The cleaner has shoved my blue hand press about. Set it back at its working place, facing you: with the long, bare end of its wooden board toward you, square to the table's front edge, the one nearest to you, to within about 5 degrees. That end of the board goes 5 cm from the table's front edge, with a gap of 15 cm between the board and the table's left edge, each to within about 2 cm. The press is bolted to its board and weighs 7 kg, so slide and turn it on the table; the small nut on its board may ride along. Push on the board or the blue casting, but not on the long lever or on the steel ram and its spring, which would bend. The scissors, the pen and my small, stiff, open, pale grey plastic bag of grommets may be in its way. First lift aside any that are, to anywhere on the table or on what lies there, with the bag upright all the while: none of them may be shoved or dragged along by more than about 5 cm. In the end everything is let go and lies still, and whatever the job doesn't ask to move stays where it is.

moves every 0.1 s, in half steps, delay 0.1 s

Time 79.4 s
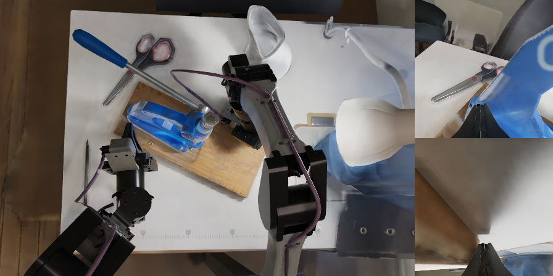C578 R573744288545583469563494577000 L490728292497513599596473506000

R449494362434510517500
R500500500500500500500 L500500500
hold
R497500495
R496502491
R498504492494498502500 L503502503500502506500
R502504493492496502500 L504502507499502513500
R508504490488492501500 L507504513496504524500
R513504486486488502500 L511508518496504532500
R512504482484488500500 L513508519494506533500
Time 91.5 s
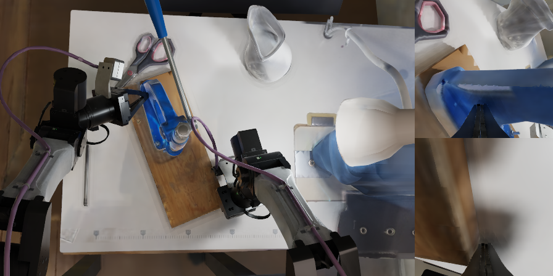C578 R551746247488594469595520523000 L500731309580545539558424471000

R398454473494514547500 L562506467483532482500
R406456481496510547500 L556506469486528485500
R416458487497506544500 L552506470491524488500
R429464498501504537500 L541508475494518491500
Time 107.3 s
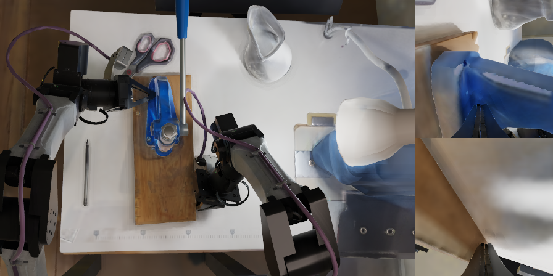C578 R533745247463577448593530478000 L505735309591540509540409491000

R417468493499516535500 L560506455491522488500
R435472497500512531500 L548506464493520489500
R450476499501510527500 L536506472494516491500
R467480500502508522500 L526506481496512493500
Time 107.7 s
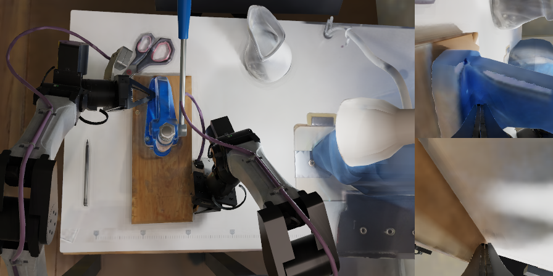C578 R531745245462577448593529476000 L505735309591539509540409491000

R477482500501508518500 L515506488498510494500
R485486500502506514500 L508506492499508496500
R492488500501506512500 L503506495499506496500
R496488501501504510500 L500504500
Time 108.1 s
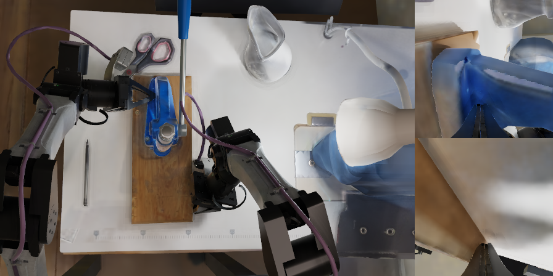C578 R531745245462577448593529476000 L505735309591540508540409491000

R496490499503504510500 L499504502
R499492498502502506500 L495504505501502498500
R506492498 L493504506
R510494499502502501500 L488504509501500498500
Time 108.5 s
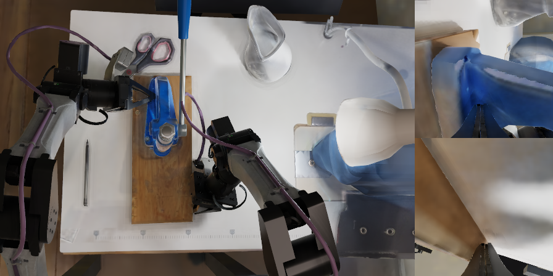C578 R531745245462576448592530476000 L505735309591540507541409491000

R516496500 L484504510502498499500
R514498498 L485504512
R512498499 L488504509
R510498497 L494504508
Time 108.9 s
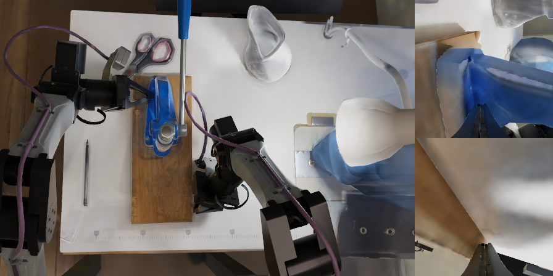C578 R532744245461576448592531475000 L503736309591540508541409491000

R510498497 L496504507
R510498497 L496504507
R510498497 L495504505
R508498498 L495504505
R506498500 L495504505
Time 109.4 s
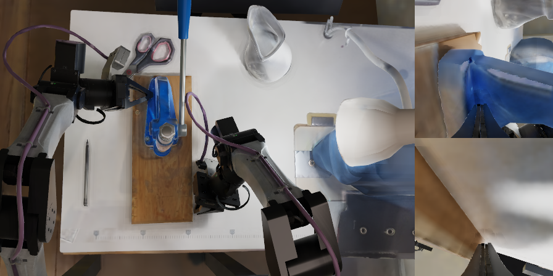C578 R532744245460576448592531475000 L503736310591540508541409490000

R503498503 L497502503
R502498506
R501500504
hold
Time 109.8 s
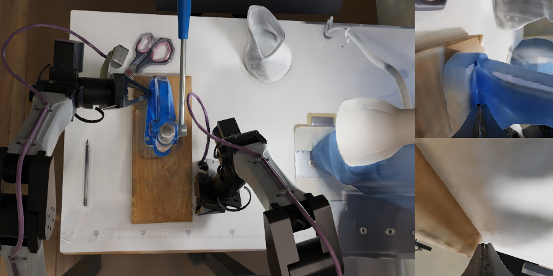C578 R533744244461576449592531475000 L502736310591540509541409490000

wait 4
R504496501 L495494497
R510492499 L491492496
R523478494 L475484492
R534468487 L461476487
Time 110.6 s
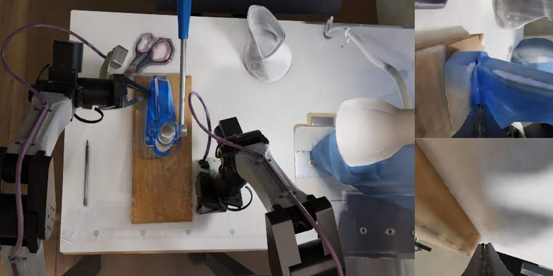C578 R534743245460577450592531476000 L502736310591540508541409490000

R541460477495498497540 L454468483501500498540
R540460473493496498540 L456460483503502497540
R532468471491496496540 L471458485504504499540
R526472472489496499540 L479452485506504498540
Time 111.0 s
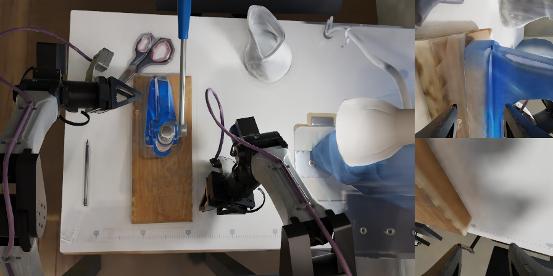C578 R539738245460579453592532476042 L494737309591540508541409493042

R522476473489496499540 L484452486508504498540
R521478476491498498524 L484454486506502498524
R519478478493498498508 L482454488506502498508
R516480481494498500500 L485456491506502498500
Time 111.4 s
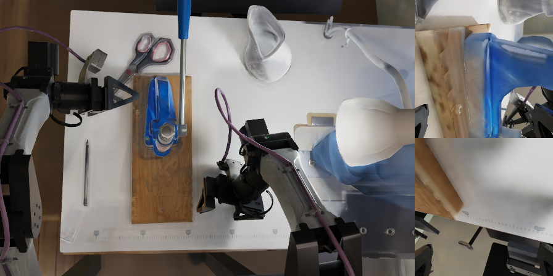C578 R543735244461578452592531476088 L491735307591540507541409493088

R512486482492498500500 L492456492508502498500
R512486482492498500500 L492458492508502498500
R512486482492498500500 L490458492506500498500
R510484483494498500500 L490458492506500498500
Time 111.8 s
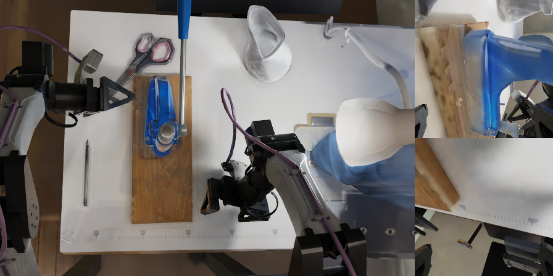C578 R544733243461578452592531476089 L489734306591540507541409492088

R507488486494498500500 L493460496506500498500
R505490486494498500500 L497462497506500498500
R503494487492498500500 L501464498506502498500
R501494489494500500500 L501464498506502498500
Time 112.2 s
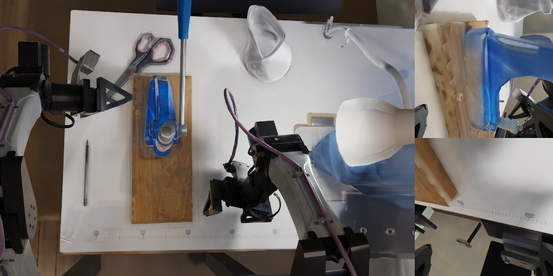C578 R546732242461578451592532477089 L488733306591540507541409492088

R501494489494500500500 L501464498506500498500
R501496489494500500500 L501468498506500498500
R500496492494500500500 L501480498
R500498494 L501496496
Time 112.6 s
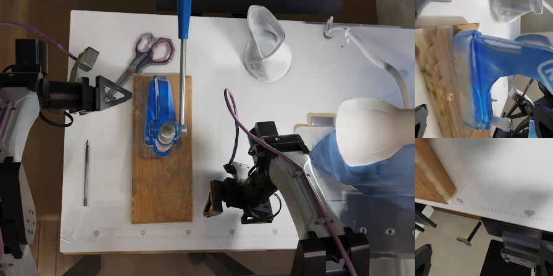C578 R546732241461577450592531476089 L488728306591540508540409488088

L500510494
L498512494
L498512494
L499510496
